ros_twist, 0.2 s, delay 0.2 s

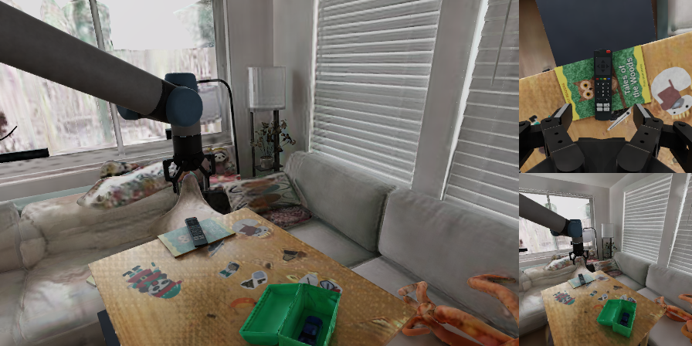R 540 296 154, 0 0 -100, 99 -12 0, 70. Camera 322 -485 488, 45 82 -35, 87 -49 -2

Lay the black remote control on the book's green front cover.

twist: {linear: {x: 0.000, y: 0.000, z: 0.000}, angular: {x: 0.00, y: 0.00, z: 0.00}}
gripper: {position: 0.070}
